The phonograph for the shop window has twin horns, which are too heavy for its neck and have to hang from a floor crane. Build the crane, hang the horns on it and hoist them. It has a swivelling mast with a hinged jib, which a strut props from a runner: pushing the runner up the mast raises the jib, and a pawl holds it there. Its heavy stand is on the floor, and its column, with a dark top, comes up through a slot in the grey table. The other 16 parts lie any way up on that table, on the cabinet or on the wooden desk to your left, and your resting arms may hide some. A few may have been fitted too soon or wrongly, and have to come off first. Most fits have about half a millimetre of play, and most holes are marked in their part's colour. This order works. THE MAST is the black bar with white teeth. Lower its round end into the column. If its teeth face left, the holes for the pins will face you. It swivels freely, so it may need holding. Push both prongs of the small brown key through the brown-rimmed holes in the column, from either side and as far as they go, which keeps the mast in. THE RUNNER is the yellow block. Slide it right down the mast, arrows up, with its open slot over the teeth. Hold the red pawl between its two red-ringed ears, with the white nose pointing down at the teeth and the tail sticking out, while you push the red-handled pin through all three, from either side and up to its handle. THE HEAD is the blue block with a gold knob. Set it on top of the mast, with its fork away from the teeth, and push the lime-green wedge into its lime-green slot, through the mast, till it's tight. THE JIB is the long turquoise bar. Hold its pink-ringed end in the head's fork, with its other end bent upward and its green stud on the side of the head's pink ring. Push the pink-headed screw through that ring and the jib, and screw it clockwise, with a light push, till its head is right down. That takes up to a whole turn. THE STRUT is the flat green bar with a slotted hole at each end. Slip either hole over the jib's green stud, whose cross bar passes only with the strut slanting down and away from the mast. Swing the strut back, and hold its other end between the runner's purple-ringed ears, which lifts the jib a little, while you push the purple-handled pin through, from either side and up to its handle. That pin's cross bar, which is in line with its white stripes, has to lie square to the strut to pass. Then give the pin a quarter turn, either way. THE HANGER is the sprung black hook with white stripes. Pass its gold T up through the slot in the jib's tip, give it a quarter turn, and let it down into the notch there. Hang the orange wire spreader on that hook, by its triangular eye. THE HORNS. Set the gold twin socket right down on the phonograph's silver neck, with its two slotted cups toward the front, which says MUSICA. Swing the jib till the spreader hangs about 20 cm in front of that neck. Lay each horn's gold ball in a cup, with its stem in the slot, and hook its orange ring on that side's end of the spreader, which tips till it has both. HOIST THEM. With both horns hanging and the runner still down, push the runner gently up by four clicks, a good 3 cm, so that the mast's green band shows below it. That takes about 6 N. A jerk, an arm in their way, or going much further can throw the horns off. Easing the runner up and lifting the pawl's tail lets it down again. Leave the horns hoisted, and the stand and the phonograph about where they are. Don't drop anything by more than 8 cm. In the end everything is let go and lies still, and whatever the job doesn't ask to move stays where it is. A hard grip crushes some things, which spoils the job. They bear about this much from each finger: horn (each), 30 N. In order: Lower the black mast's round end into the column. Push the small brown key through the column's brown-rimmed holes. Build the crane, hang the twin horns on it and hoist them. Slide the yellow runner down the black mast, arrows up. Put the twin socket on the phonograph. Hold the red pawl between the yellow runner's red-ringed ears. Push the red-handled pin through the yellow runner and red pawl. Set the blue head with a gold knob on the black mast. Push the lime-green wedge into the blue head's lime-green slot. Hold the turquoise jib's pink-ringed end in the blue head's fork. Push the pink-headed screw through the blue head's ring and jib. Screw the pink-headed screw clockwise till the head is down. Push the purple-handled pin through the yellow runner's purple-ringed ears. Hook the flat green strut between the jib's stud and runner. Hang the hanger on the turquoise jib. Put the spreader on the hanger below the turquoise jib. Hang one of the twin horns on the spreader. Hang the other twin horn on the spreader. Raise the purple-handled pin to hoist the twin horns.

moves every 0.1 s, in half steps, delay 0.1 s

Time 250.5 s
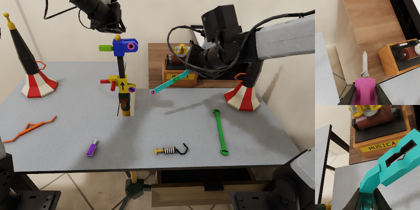C541 R526574390475558578592540499012 L470558419543568559590466473018

R519436493528518517490 L518416439510486488490
R519436491526518518490 L514420438510484488490
R520436489526518518490 L515420436510484488490
R520434489527520521490 L514422433510482486490
